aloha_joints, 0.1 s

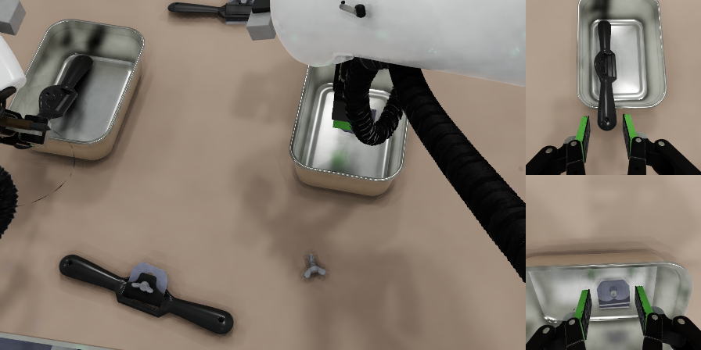R joints 44 20 -14 -109 6 128 -58, 540 -105 37, -1 0 -100, 100 -8 -1, 54. L joints -15 -28 -2 -166 28 167 -37, 419 266 88, 47 -4 -88, -9 -100 -1, 44. Camera -35 -59 752, 54 5 -84, 10 -99 0
[-0.264, -0.480, -0.038, -2.896, 0.491, 2.911, -0.638, 0.48, 0.760, 0.352, -0.245, -1.902, 0.104, 2.240, -1.011, 0.60]

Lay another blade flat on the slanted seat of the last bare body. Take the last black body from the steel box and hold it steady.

[-0.195, -0.398, -0.087, -2.876, 0.545, 2.982, -0.685, 0.49, 0.753, 0.381, -0.237, -1.918, 0.111, 2.289, -1.024, 0.60]
